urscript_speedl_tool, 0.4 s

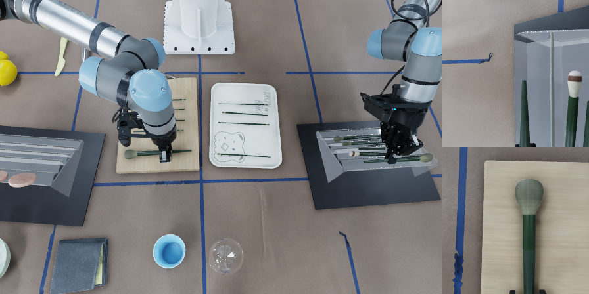R -110 769 328, 0 100 0, -9 0 100, 28. L 497 681 283, 5 82 -57, -8 57 81, 11. Camera 808, 5 91 41, 100 -6 0

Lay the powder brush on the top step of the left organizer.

speedl(in_tool([0.000, 0.000, -0.001, 0.00, 0.01, -0.01]), a=5) # right
rq_move(255) # right
speedl(in_tool([0.000, 0.000, 0.000, 0.00, 0.00, 0.00]), a=5) # left
rq_move(178) # left
